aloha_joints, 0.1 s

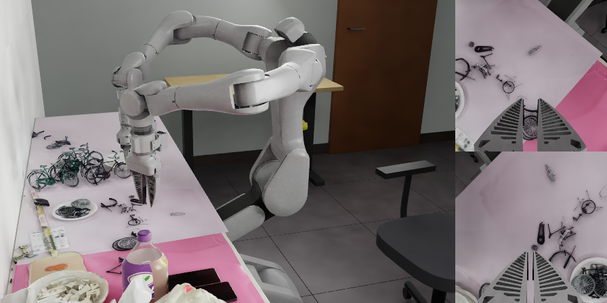R joints 24 -32 -124 -95 16 -3 66, 252 -109 97, -1 0 -100, 63 78 -1, 9. L joints -9 57 103 -105 -7 2 -75, 228 163 109, -3 -15 -99, -72 69 -8, 27. Base. Camera 327 1678 816, -21 -92 -34, -97 22 0
[-0.157, 0.995, 1.791, -1.834, -0.124, 0.043, -1.307, 0.22, 0.424, -0.563, -2.173, -1.655, 0.288, -0.051, 1.146, 0.08, 0.000, 0.000, 0.000]

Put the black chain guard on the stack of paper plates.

[-0.157, 0.995, 1.791, -1.834, -0.124, 0.043, -1.307, 0.23, 0.403, -0.525, -2.172, -1.655, 0.289, -0.101, 1.122, 0.22, 0.000, 0.000, 0.000]
